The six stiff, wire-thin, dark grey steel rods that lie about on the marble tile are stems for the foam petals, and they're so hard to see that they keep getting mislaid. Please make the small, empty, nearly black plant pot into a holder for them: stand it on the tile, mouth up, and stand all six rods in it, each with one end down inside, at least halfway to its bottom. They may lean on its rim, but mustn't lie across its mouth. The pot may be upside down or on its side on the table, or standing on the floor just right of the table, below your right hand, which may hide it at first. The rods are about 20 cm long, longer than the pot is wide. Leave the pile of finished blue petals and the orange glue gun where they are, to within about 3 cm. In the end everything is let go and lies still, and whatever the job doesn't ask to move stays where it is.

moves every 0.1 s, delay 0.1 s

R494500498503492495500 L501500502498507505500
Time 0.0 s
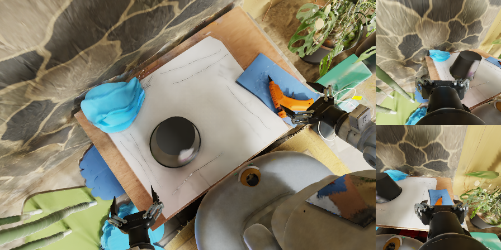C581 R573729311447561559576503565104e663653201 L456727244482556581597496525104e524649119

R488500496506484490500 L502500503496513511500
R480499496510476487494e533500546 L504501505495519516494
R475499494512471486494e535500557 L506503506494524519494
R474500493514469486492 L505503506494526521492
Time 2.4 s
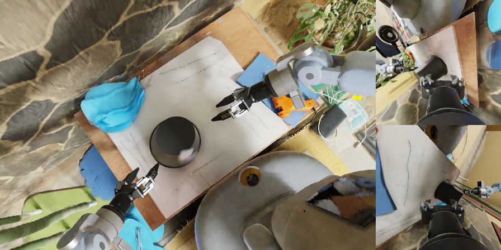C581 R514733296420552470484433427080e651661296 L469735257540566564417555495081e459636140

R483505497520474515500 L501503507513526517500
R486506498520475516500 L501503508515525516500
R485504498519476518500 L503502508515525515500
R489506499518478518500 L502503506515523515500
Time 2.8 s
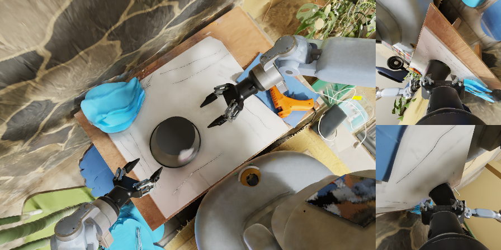C581 R507733294422542453530460414080e639661304 L470737259549564560413530539081e457640146

R490505499517478518500 L501500507516522514500
R493505500515482516500 L502501505513519511500
R493504501512486515500 L501501505511515509500
R496505499508490510500 L502501505508510506500
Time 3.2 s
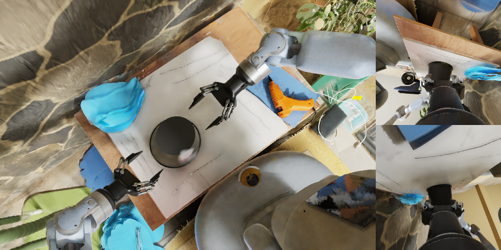C581 R503734293427534440561491421080e628663307 L470738262555560558425504566081e456644151

R494504498506493506500 L503501504505507504500e494499508
R497502499503497503500 L502501503503504502500e494496506
hold
Re499497504
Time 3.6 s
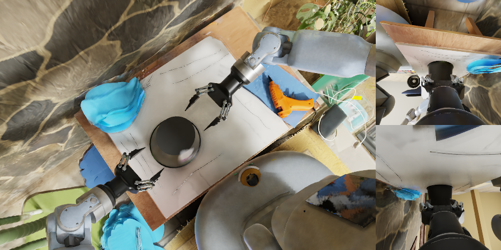C581 R502735292429533438565498424080e623664307 L471738263556559557430498571081e455644153

Re499497504
hold
hold
hold
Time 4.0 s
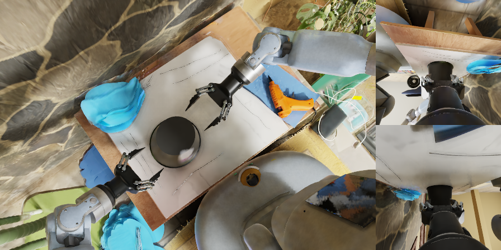C581 R502735292429533438565498424080e623663308 L471738263556560557430498571081e455644153

hold
hold
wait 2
R496500496 L504500503
R491500492 L509500508
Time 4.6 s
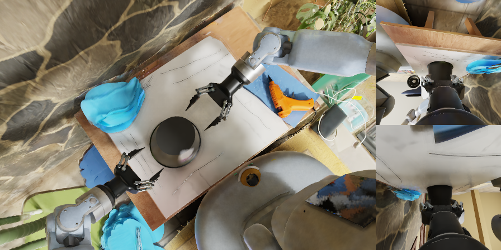C581 R502735292428533439565498424080e623663308 L471738264556560558429498571081e455645154

R488499487 L514499511
R488499486 L516499512e496499505
R491500489 L512500509e495496505
R494500491e494498504 L507500504
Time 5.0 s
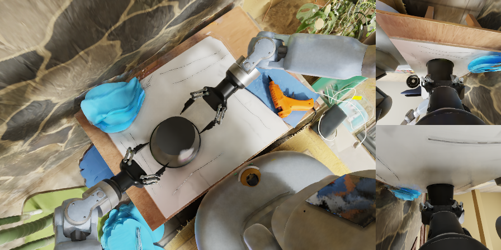C581 R497735289428533438565498424080e621664308 L476738268556559558429498571081e454645155

R495500492e495497504 L504500503
R494500491 L507500505
R493499489 L508499506
R493499489 L509499507
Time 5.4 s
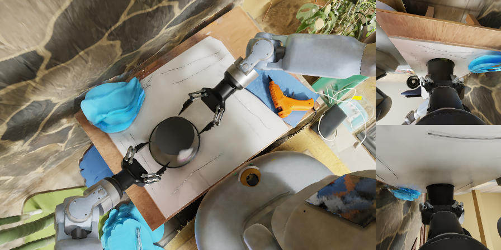C581 R497735289428534439564498424082e620663309 L475738268556561557430498571082e453644156

R493499488 L510499507
R493497488 L511498507
R493496488 L511496507
R493493488499498501507 L511493507
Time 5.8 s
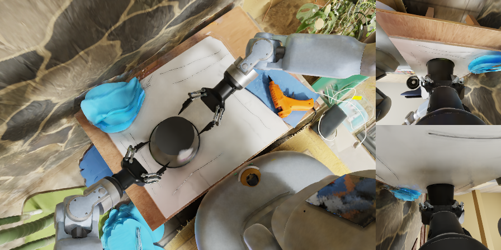C581 R496735289429534439564498423083e620663309 L475738268555561556430498571083e453644156

R493490488 L511490507
R493487487 L511487507e494491501
R492484486 L512484508e493490501
R493487488e499495505 L512487508
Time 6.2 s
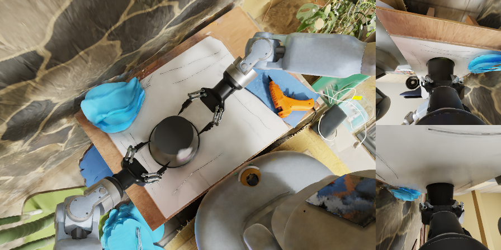C581 R496734288429535439565498424082e620662310 L475736268555562557429498570082e452642156

R492490489e498496504 L513492509
R492492488 L513493509
R491492487 L514493509
R491492487 L514493509
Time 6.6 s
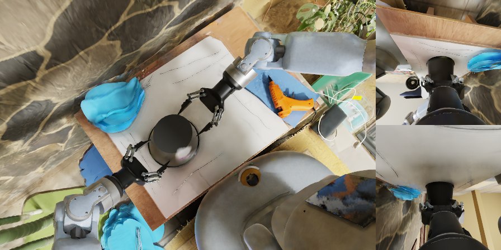C581 R496733288429535439565498424082e621661311 L475736269554562557429498570082e451641156

R491492486 L515493508
R491491486 L515493508502501498500
R492491486 L515493508502501498500
R492491486 L515493508502501498500
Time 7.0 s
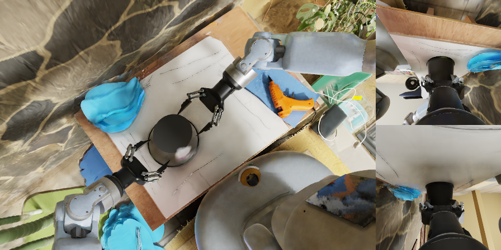C581 R496733288429535439564498424082e621661311 L475736269554563556429498570082e451641156

R492491486499499502500 L515493508503501497500
R492491486499499502500 L515492508503501497500
R492490486498498503500 L515492507503501497500
R496484488494498501500 L519486510501501493500
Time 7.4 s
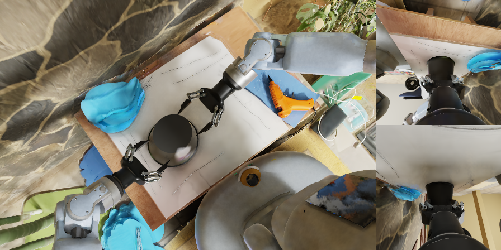C581 R495734288429536440564498423082e621661311 L475736269554563557429498570082e451641156

R498478490491498499500 L524480512499500489500
R501472494488498498500 L527473518499500486500
R503468496485499498500 L529468520499499482500
R504467497484500498500 L530465522500499480500
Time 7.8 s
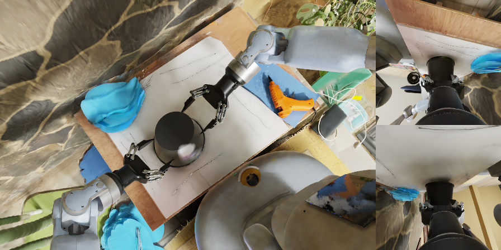C581 R500727290431531434564482425083e622659312 L480730270562557553428515568082e451642158

R504467497483501497500 L530465522500499479500
R505468498482502497500 L529465523500498478500
R505469497482503498500 L528466523500498478500
R506472496482504497500 L528468522499498479500
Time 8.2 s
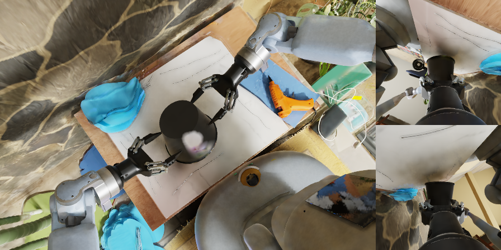C581 R505717294429519432558460429083e626658312 L487721274573542554432538563083e452647162

R507474496481504497500 L527468521498498479500
R506466493475506496500 L532463525495497474500e507519516
R510478498481507495500 L528474522495499479500
R510485504484507495500 L512486512493498484500
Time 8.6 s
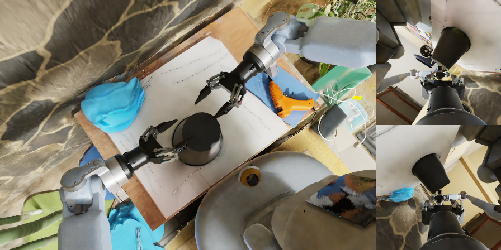C581 R508708295424506435548438438080e632658310 L497709282581523554444559558081e455653166

R509484503484507495500 L513487512492497485500
R507488502484508494500 L512490510491497485500
R506488501484509495500 L513490510491497485500
R505490500484509496500 L512493510491497486500
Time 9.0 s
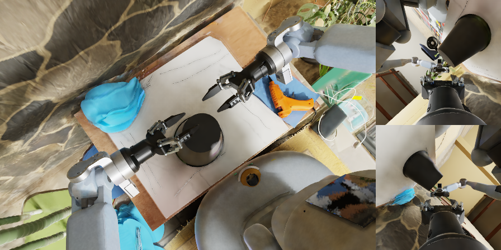C581 R511703297417498445535421450080e640658306 L501704287582511556457577547081e457657168

R505492501484509495500 L511493509491496486500
R503493500485509495500e519498490 L510494509491495487500
R502494499485510496500 L510496508491494487500e504503496
R500496497485510495500 L509496508491493487500e504501494
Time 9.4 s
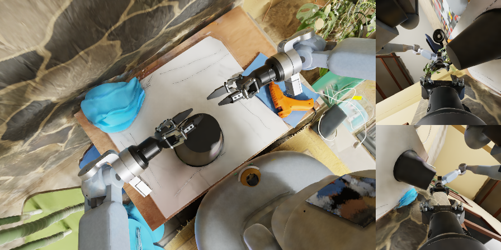C581 R513701299409493460523409464080e649658302 L504701291578503562471590533081e460660167

R499497496485510495500 L511500505490494488500
R499496499486510495500 L510501504490493488500
R500498499486510495500 L508499505490491488500
R499499499486510494500 L508501505489491489500e503496487
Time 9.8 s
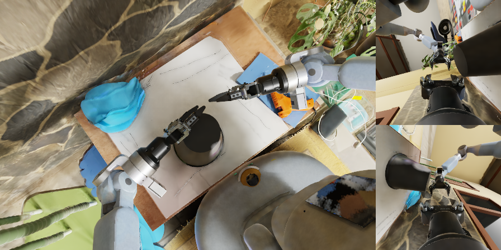C581 R513701300403495477510402482080e655658296 L507701294570501571484598515081e462660164

R498500498486510493500 L509501504489491489500e500494488
R497500498486508493500 L508504503487492490500
R497501499486507492500 L509505503486493490500
R496503499486506491500 L506503503487493490500
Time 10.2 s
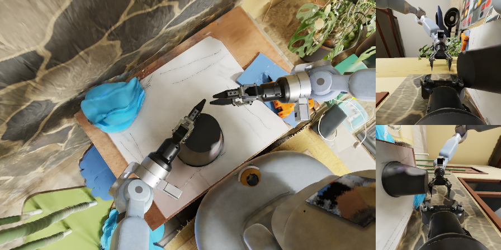C581 R512703300401504491496400503080e660657293 L509703297560506580499600494081e463659159

R495503499486504491500 L505504503487494490500
R494504499485502491500 L504507503485495491500e496494496
R492505499485501491500 L503508504485495491500e494493498
R489506498486500491500 L505510502485496491500
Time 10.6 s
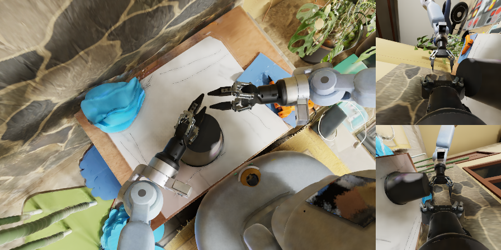C581 R510708300402518493481405526080e661656293 L509705300553515583515595474080e463657156

R492506500486499491500 L502513500484497491500
R492507500485499491500 L502516499483498491500
R493508502485499491500e492505503 L499518498483498492500
R495509502486499490500e491505502 L497520497483499491500
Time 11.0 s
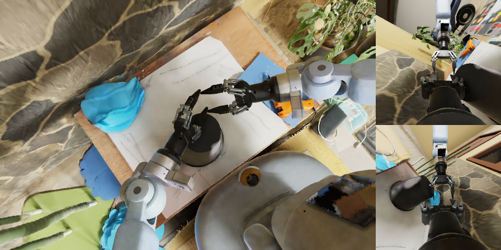C581 R507712300406530486467418547080e658656295 L508708302552526581530584454079e461656157

R494511504486500490500 L499522496483500491500
R493511503485499490500 L496524496483500491500
R492513501485499490500 L497527495482500491500
R493513499485498490500 L494530492481500491500
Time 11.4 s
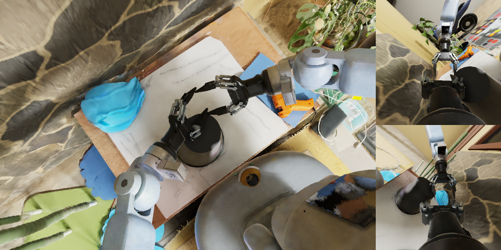C581 R505717302411541478455437563080e653658298 L507710303557533575543566439078e459656161

R493514494484497490514 L493533492480500491500
R493516495484497490500 L492536488480499491500
R494517491484497491496 L489538490480499492500e503508510
R498514488490497494489 L491535486485499497500
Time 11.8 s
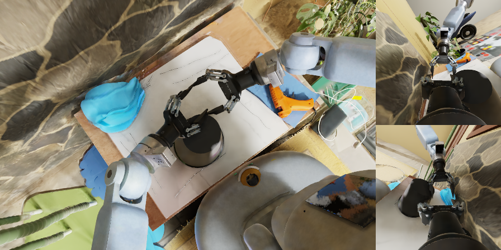C581 R502721303418545466447459574089e645661301 L506713305563538567552544427078e458657165

R498513487491496495491 L489536483486499498500
R497512488489496495500 L487539485484498496500
R496512490489497495500 L487540484484499497500
R498507499494499497500 L486547482481499495500e501505508
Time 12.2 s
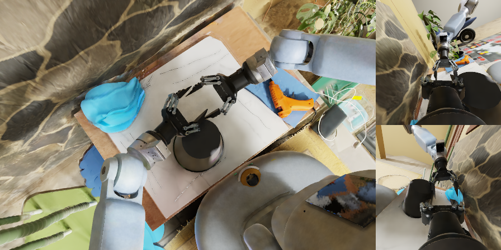C581 R501726299423545456441474577079e639663303 L505715304566539564555532423079e458658168

R497505500495500497500 L485540488486499499500
R496505499493499496500 L484540485486498499500
R496506498492499496500 L482542485485497499500
R496507500492499496500 L481543483485497499500
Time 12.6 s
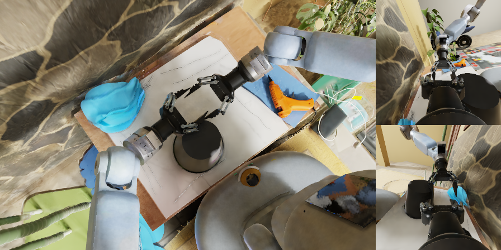C581 R499728300425544451439484578079e634664303 L505716305571539559556520420080e458660172

R499506497495499497500 L481541485487498502500
R500503497 L481540485490498504500
R499501499e500504496 L481539485491497505500
Re500504496 L481539484492497505500
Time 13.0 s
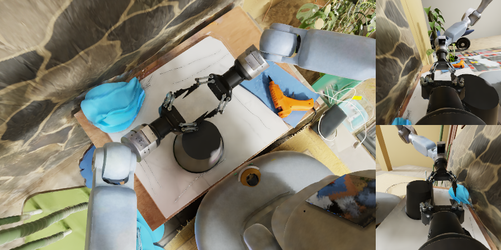C581 R499729300427544448438489578079e631665304 L505717305572539557556515419081e458661174

L481539484492497505500
L481539484492497505500
L481539484492497506500
L481538484492497506500
R500500500 L500500500500500500500
hold
L499502499
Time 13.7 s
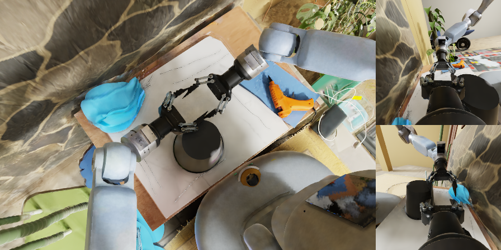C581 R499729300427544448438490578079e631666303 L505717305572538557556515419081e458661173

L499503499
L499503499
L499503499
R507499506 L494496497
R513498512 L489489495
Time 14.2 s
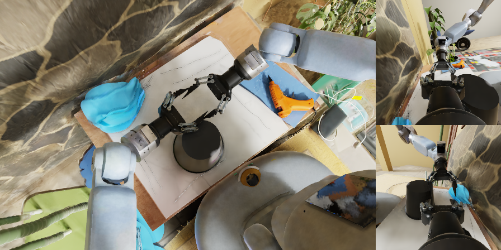C581 R500729299427544447438490578079e633665303 L504717304572539557557514419081e458659172

R517491512510501505500 L481478495505500505500
R517483506519502510500 L477470495510500510500
R516477493525501514500 L481471493517499518500
R512476487529501517500 L487475491523498524500
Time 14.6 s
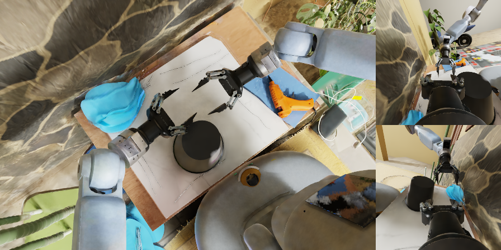C581 R507725304420547462443463573079e645661301 L494708302564542564554535423081e455652165

R510476483528500519500 L497481485525499523500
R510477483527500520500 L499485483525499522500
R510480487526499522500e525501474 L500492479526500520500
R510482486524496523500e516505476 L501495478528501518500e520502472
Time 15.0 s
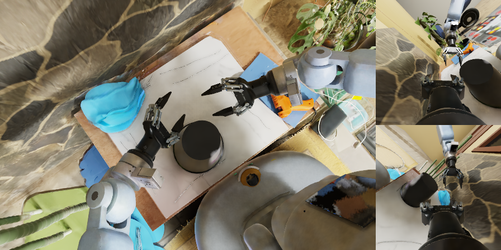C581 R511716298408533479461421547079e658659293 L492701296548533581535578448081e457646152

R510487490522494523506 L499505476527503517500e524514480
R510492493523493523506 L498508476528504517500
R509497497523491521507 L495511478527506518506
R508499496522488520500 L496514479525508518506
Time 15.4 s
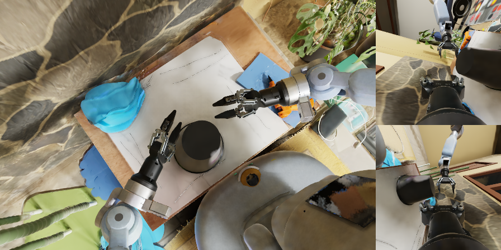C581 R515711293404507474489401511085e657662289 L493704285550509586506599486082e464651147

R506500499523484518506e472504525 L495515481524510520508e501518519
R505503499523482516500e467500532 L496516482523511521505e495515525
R503504502525482514505 L497517483521513522505
R503506500525481512500 L498518484519513524500
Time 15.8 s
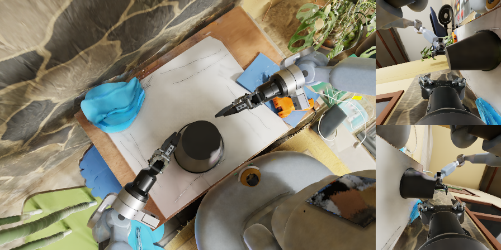C581 R517712290416497446520406473092e645663298 L492712275566498575472592527090e464657155

R503506500527483512505 L497518486517513526505
R502507500528485512500 L498517486515514527500
R503510497529486511506 L499516487514514529506
R501511497530487512500 L499516487512513530500
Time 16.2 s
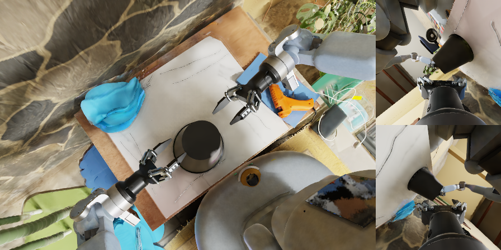C581 R518715289428509431541426447097e638661305 L491720269577511562449569551095e461657160

R501513496530490513505 L501515488513510530505
R501516495530492514500 L504515488515508530500
R502519493530494514500e510489505 L506516487516505528500e491476483
R500520493529496515500e513491502 L505515488518503526500e494477481
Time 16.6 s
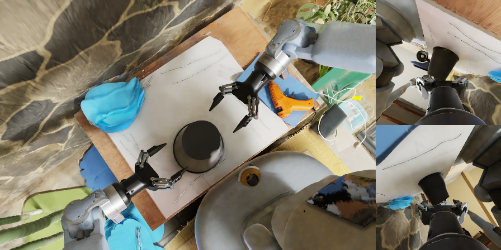C581 R518723288432528432559466427102e638658308 L489728265573534560432527568100e457650156

R501520492523497514500 L508517487514503520500
R500520492518498512500 L509518489512501515500
R501522494510499506500 L506519493506500507500
R501520495503499502500 L504519494
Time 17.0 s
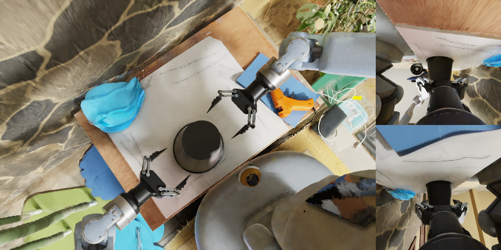C581 R518732285429535439564497423102e641657307 L491736260565540564430499572100e457646152

R501513498 L501511499e508512501
R502505500 L501503500e506507499
hold
hold
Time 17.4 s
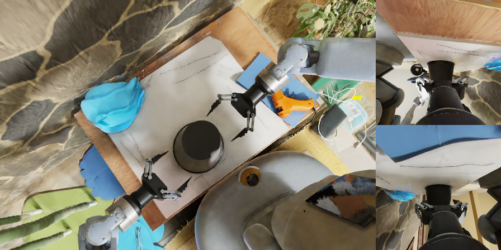C581 R518735285429535439564498424102e640659306 L491739260565540564430499571100e459649152

L502500501
L502500501
hold
hold
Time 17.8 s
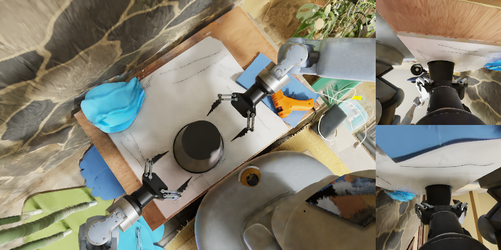C581 R518735285429535439564498424102e640659306 L491739260566539564430500571100e459649152

hold
R496499498500500500491 L503498504501500501493
R492498495500500500491 L506496508501500501493
R489496493499500501493 L508494510500500500495
R493497494 L505496507
R495498496 L504497505
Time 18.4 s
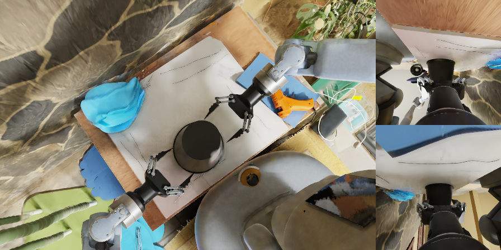C581 R516735283429534439565498424093e639659306 L494738263565540564430499572094e459649152

R495498497e497496506 L504498505
R492498494e495496506 L506497507
R491497493 L507497508
R492497493 L507498507
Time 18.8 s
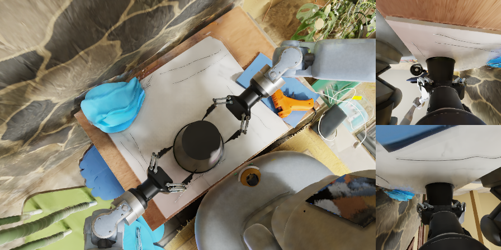C581 R514735282428534439564498423093e637659308 L496737265565540564430499571094e459650152

R494498494 L505499505
R495498495 L504500503
R494498493 L506500504
R492498492 L508500505
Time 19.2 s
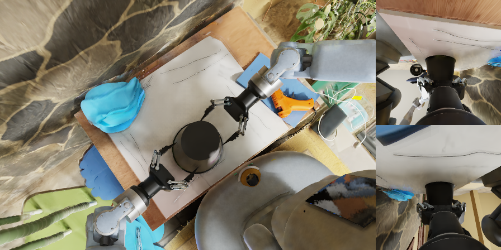C581 R513734282429535439564498423094e637659308 L496737266565540564430499572095e459650153

R491498491 L509499506
R491497490 L509499506
R492497491 L509498505
R492497490499500501507 L509498505501500499506
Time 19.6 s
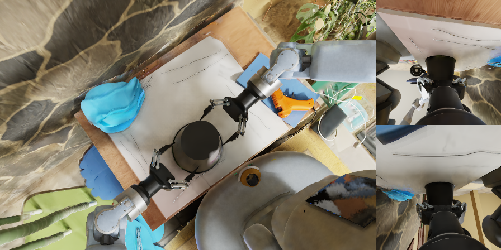C581 R512735282429535439564498423096e636659308 L496737267565541564430499572097e459650153

R492496490 L509498505
R492496490 L509498505
R492496490 L509498505
R492496490 L509498505
